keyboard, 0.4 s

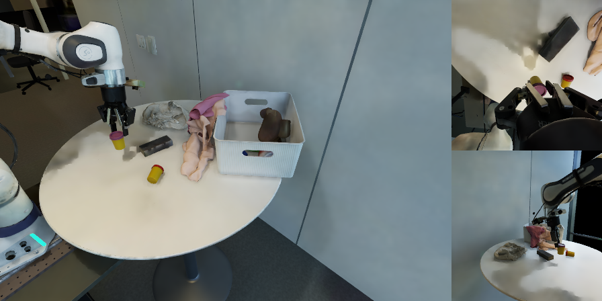R -383 486 733, -3 97 -24, 96 -4 -28, 44. Camera 612, 0 62 79, 100 0 0

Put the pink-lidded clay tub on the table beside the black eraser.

> a7 f33 w1 q1 x40
